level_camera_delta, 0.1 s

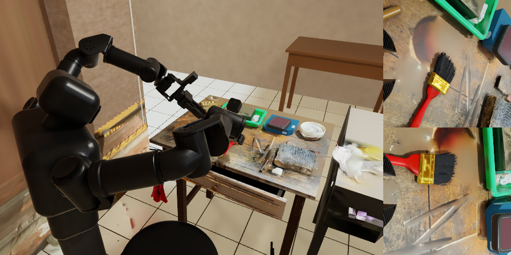R 192 687 994, 38 72 58, 84 0 -54, 32. L 53 647 1149, 72 69 -5, -5 -2 -100, 31. Camera 765, 0 53 85, 100 0 0

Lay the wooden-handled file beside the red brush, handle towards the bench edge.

R500500500500500500501 L501513523498474506499
